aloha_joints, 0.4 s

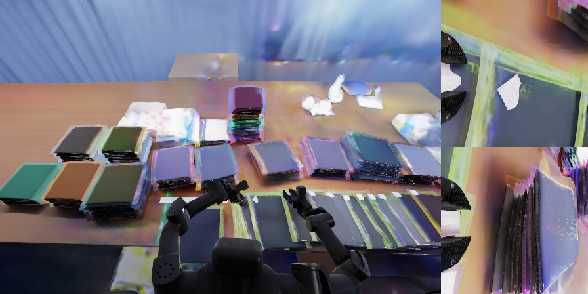R joints -19 -55 29 -87 -57 19 -2, 598 -378 62, 83 17 -53, 20 -98 0, 36. L joints -66 15 -77 -73 39 51 -27, 533 -75 47, 16 -51 -84, -95 -30 0, 36. Camera -78 28 1266, 67 4 -74, 3 -100 -3
[-1.157, 0.267, -1.338, -1.276, 0.682, 0.895, -0.474, 0.34, -0.326, -0.960, 0.509, -1.515, -1.002, 0.338, -0.035, 0.35]

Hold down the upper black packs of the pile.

[-1.158, 0.267, -1.335, -1.282, 0.682, 0.895, -0.472, 0.19, -0.314, -0.968, 0.507, -1.522, -1.003, 0.335, -0.038, 0.19]
